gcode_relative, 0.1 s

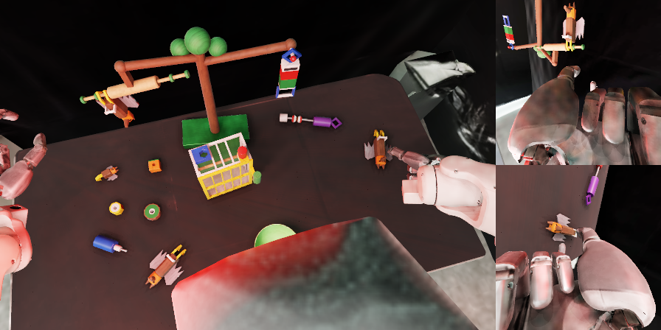R 383 -419 80, 65 33 -68, 27 74 62, 41, tips -47 -72 200, -42 -119 199, -23 -78 100, -3 -80 92, 15 -86 82. L 543 345 322, 74 -55 -38, 66 54 51, 41, tips -46 77 196, -45 126 197, -19 78 98, 0 79 93, 19 85 82. Camera 190 34 806, 35 -10 -93, -27 -96 0

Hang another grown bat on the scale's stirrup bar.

T1 G91 G1 X11.3 Y1.5 Z0.0 A-4.5 B-1.5 C9.1 S43.5
T2 G91 G1 X0.0 Y0.0 Z0.0 A0.0 B0.0 C0.0 S43.6
